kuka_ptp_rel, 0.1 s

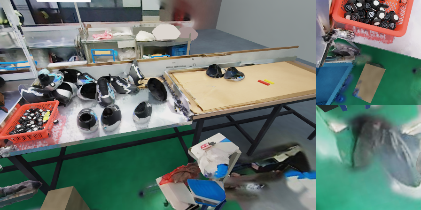R joints 116 -88 -69 -79 12 52 -8, 514 -426 -284, 32 2 -95, 3 -100 -1, 84. L joints 4 47 -84 -94 -29 119 -43, 787 656 289, 40 22 -89, 48 -88 1, 84. Base. Head 0 37. Camera 330 -1 680, 80 -1 -60, -1 -100 1

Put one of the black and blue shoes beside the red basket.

SET_base({forward 4.7, left -0.5, turn_left -0.57})
